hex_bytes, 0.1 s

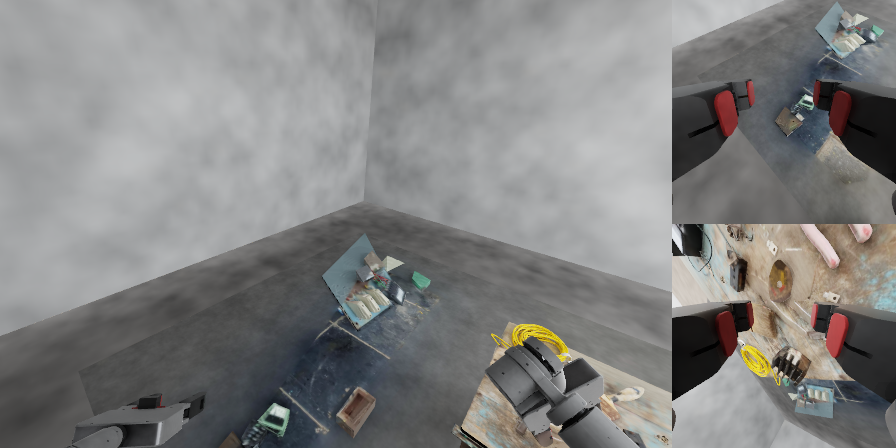R 615 758 484, 54 81 24, -81 57 -10, 106. L -439 832 579, -4 67 74, 100 3 3, 106. Base. Camera 824, 1 40 92, 100 -3 0

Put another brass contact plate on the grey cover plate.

81D805801805824834000800800800800800800000800800800
